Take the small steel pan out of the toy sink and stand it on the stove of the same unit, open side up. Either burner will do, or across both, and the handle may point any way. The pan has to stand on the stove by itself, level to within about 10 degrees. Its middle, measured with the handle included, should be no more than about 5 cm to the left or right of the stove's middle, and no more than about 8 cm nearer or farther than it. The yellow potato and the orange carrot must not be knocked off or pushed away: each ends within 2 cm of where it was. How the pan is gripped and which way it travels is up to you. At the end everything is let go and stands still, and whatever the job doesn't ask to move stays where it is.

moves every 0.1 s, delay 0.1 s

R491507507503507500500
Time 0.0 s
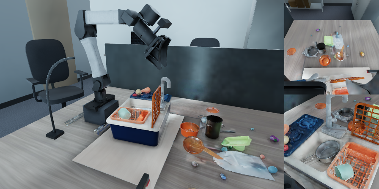C520 R521534432567567468459498409075

R482513515506514500500
R473522521509520500500
R469532524511525502500
R468539522512528504500
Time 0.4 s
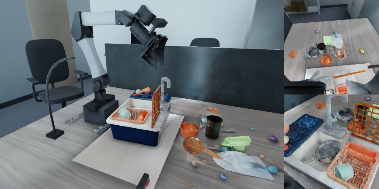C520 R516535438565566463448504415075

R468541520513529504500
R469540517512530503500
R470539516511531502500
R472539515511531501500
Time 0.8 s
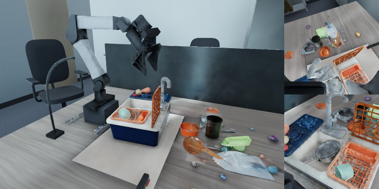C520 R507545446554573457429511431075

R472540514511531501500
R473540513511531501500
R475540514510531500500
R477541513510531500500
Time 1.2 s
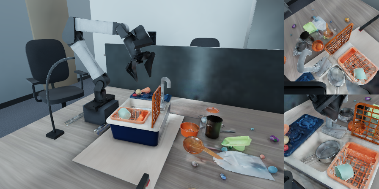C520 R500554451542578453415516450075

R478542512510531500500
R478542511510531500500
R479542511510530500500
R484533507507523501500
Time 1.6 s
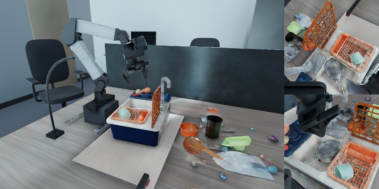C520 R495564456530582452405521477075

R485532505506521502500
R485531505505518503500
R483533505505517504500
R485529504504514504500
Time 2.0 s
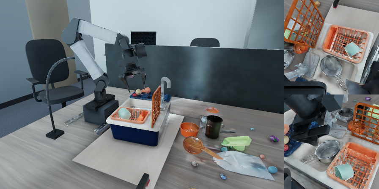C520 R492571458522585453403524497075

R487525504504512504500
R488523504503510504500
R489523505503508504500
R488523505504507504500
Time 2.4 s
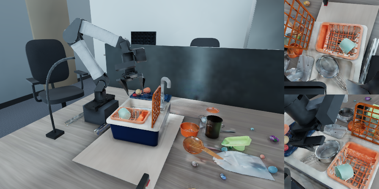C520 R491575459517587453403524509075

R488522505504507504500
R488521505504507505500
R489520505504506505500
R490518504503504505500
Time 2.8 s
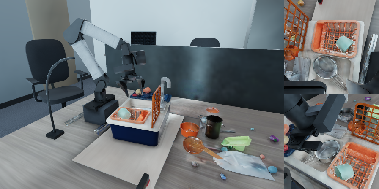C520 R490578459514588454404524515075

R489515504502503505500
R489514503502502505500
R489514503502501505500
R489514503501501505500
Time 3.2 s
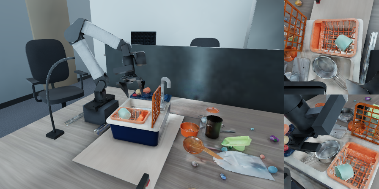C520 R490579459514588454405524518075

R489513503501501505500
R492510503501501504500
R496505502
R497503501
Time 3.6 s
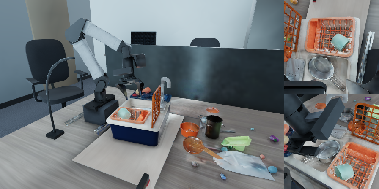C520 R488581460510589455404521519075

R498502500
hold
hold
hold
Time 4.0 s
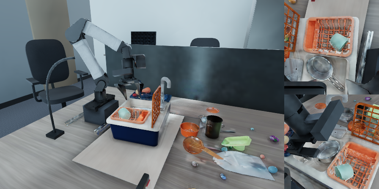C520 R487582460509589455404520519075

hold
R502507499504498499464
R503513499507496499464
R502515499509495500479
R499510500506495501500
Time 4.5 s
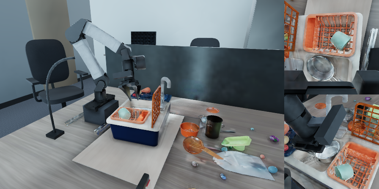C520 R489585460512591460404522520034

R499509501506495501505
R500508500506495501500
R500509499506496500500
R499509499505495500500
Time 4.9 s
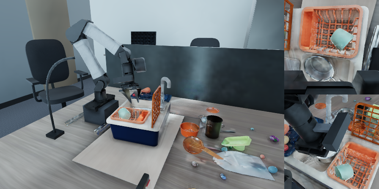C520 R489588460514593465404521518038

R499509499505495500500
R499508499505496501500
R499506499504497501500
R499503500502497501500
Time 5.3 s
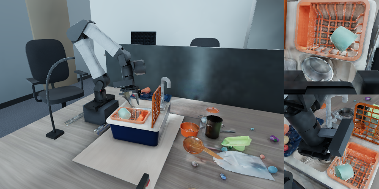C520 R489591460515595471403520517038

hold
R501500498
R501500497
R501499497
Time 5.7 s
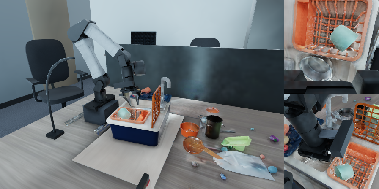C520 R489591460515595472403519515038

R500499498
hold
hold
hold
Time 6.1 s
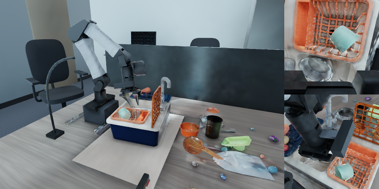C520 R489591460515595472403519515038

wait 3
R501504498501501501500
R502510497501501502500
R500514498501500504500
R497514500501499505500
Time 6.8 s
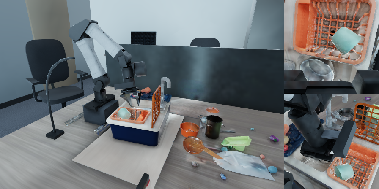C520 R490593459514595472403519516038

R496513500501499506500
R497509500501500504500
R498508500501500503500
R499508499501500503500
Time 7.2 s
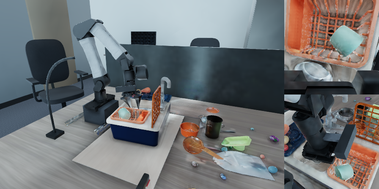C520 R490596458510596473402515516038

R498510499501500504500
R498509500501499504500
R499506500
R499503500
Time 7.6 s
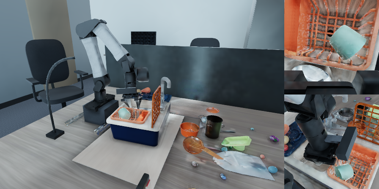C520 R489599458507596474402512516038

hold
hold
hold
R500501501500500501462
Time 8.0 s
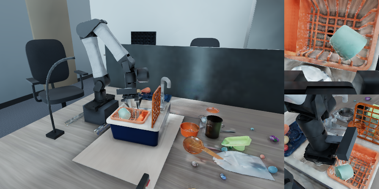C520 R489599458507596474402511515038

R500501501500500500462
R501500500500500500478
R499501501500500501495
R499501501500500501495
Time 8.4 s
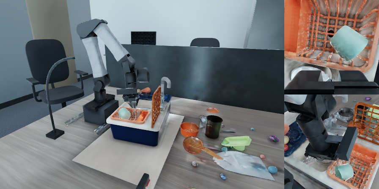C520 R490599458507596473402512515006

R499501501500500501495
R499496501500500498495
R499490501499500495495
R500483501498500490495
R501478501497500487496
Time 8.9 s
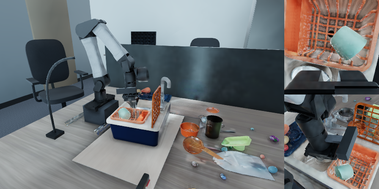C520 R489597458509596473402514515005

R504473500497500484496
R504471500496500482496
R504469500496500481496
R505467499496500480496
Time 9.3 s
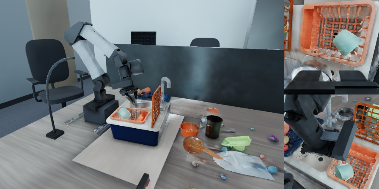C520 R490588458528591469407534514005

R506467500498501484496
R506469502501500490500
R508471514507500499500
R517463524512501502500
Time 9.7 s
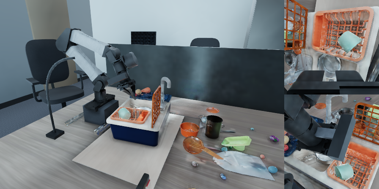C520 R490581459536588469410542514000

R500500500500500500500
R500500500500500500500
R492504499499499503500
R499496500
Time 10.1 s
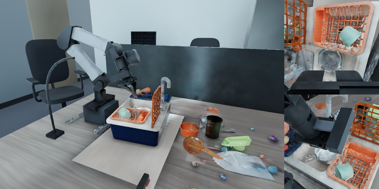C520 R490579462532591474408537515000

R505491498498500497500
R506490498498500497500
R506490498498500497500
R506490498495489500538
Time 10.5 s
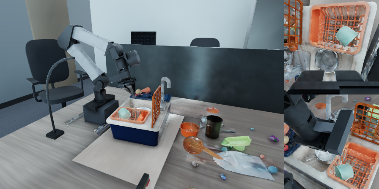C520 R490579462531592474408535515000

R504492499491478503538
R502496499485460510530
R501498500480446514508
R502498499477437516500
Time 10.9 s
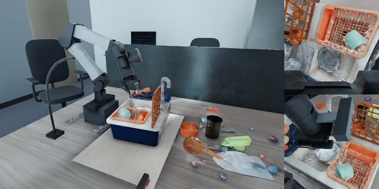C520 R490578462531592474405529491040

R501497498475432516500
R500498496474431517500
R500498495474430517500
R501497493473431517500
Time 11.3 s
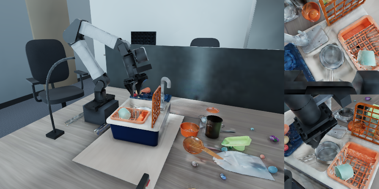C520 R490578463531592477431506428038

R502497492473431517500
R503496491473431517500
R503496490473431517500
R503495490473431517500
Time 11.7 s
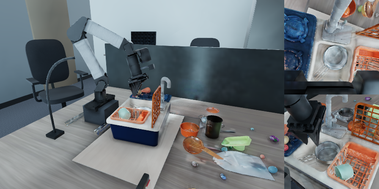C520 R490578463530593479496479402038

R503495491473431517500
R502497491473431518500
R501499491472432519500
R497504486483446514500
